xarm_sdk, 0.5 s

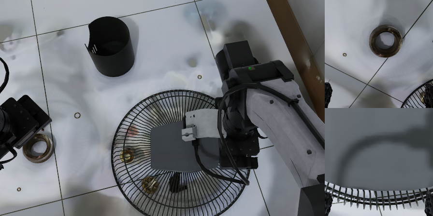R 268 -169 57, -4 1 -100, 99 -17 -4, 94. L 313 219 129, 7 1 -100, 59 -80 4, 93. Camera 72 3 787, 37 -7 -93, -18 -98 0
right.set_servo_cartesian([268.4, -168.5, 57.2, -177.7, -0.2, 80.3])
right.set_gripper_position(850)
left.set_servo_cartesian([313.0, 218.7, 129.2, 177.9, -3.8, 36.7])
left.set_gripper_position(843)

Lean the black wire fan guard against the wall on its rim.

right.set_servo_cartesian([274.5, -169.0, 64.0, -179.9, -0.2, 80.1])
left.set_servo_cartesian([299.2, 218.7, 150.4, 177.8, -3.9, 35.7])
left.set_gripper_position(850)
